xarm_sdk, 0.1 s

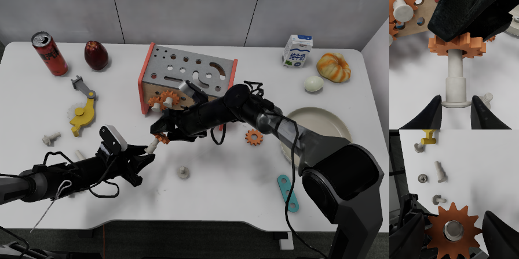R 310 62 143, -6 79 -62, 3 -61 -79, 51. L 262 102 113, 48 -72 -50, -72 -65 23, 24. Camera -2 -5 851, 41 -1 -91, 3 -100 3
right.set_servo_cartesian([309.7, 61.9, 143.3, -128.0, 1.1, 3.8])
right.set_gripper_position(434)
left.set_servo_cartesian([262.2, 101.7, 112.7, 154.8, -56.6, -26.7])
left.set_gripper_position(206)

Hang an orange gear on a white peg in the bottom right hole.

right.set_servo_cartesian([306.7, 66.0, 140.2, -128.4, 1.1, 4.2])
right.set_gripper_position(80)
left.set_servo_cartesian([262.3, 101.7, 112.7, 154.8, -56.6, -26.7])
left.set_gripper_position(0)
